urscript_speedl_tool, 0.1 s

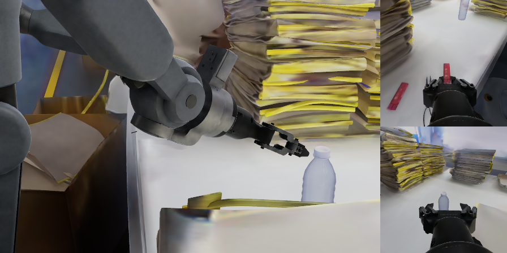R 163 375 855, 68 50 54, 62 0 -79, 89. L -55 577 1384, 50 75 -44, -66 0 -75, 23. Camera 603, 0 37 93, 100 0 0

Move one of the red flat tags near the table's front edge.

speedl(in_tool([0.000, 0.000, 0.000, 0.00, 0.00, 0.00]), a=5) # right
rq_move(31) # right
speedl(in_tool([0.183, 0.137, -0.022, -0.04, 0.00, -0.01]), a=5) # left
rq_move(255) # left
